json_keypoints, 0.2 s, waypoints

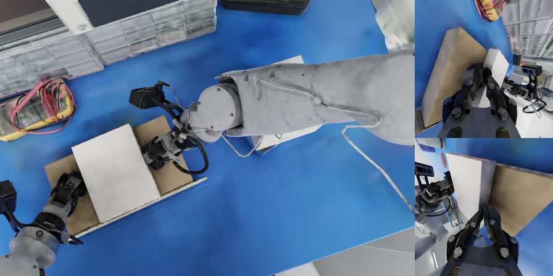R 394 80 73, -4 74 -67, 21 -65 -73, 0. L 400 231 75, 70 -40 -59, 37 -50 78, 0. Camera 230 0 887, 20 -6 -98, -30 -95 0
{"right": {"points": [399.5, -8.9, 153.4, 392.1, 86.6, 80.5, 396.2, 73.6, 65.8]}, "left": {"points": [315.9, 279.8, 145.6, 403.8, 226.5, 82.8, 396.5, 236.5, 67.2]}}

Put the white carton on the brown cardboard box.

{"right": {"points": [397.4, -3.1, 151.3, 389.2, 93.4, 79.7, 393.5, 80.7, 64.9]}, "left": {"points": [314.7, 272.8, 140.6, 401.9, 216.9, 79.2, 394.7, 226.8, 63.3]}}
